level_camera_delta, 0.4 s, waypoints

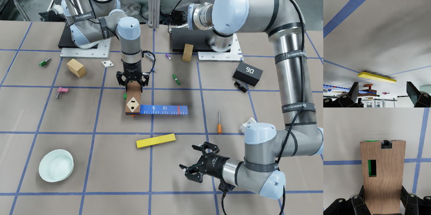R -91 756 535, 0 98 -19, 100 0 0, 63. L 129 738 223, -63 64 43, -57 0 -82, 87. Camera 803, 4 86 51, 100 -5 0

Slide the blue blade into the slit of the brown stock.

R500507501500500500460 L500500500500500500501
